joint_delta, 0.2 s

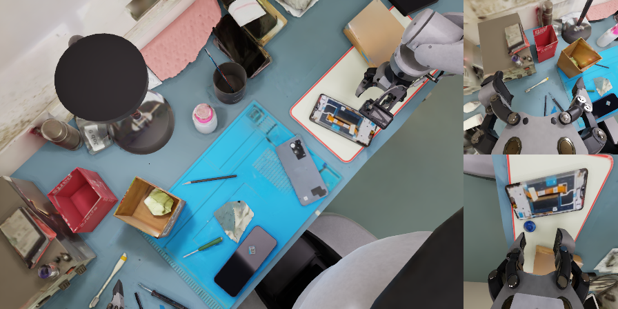R joints 9 4 -33 -108 -86 -57 3, 252 -412 78, -1 22 -98, 99 17 3, 58. L joints 108 -80 -122 -134 51 -30 -60, 360 337 235, 80 -23 -56, -29 -96 -1, 121. Camera 271 45 998, 12 -12 -99, -69 -72 0

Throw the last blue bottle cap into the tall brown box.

R440504509499395520444501
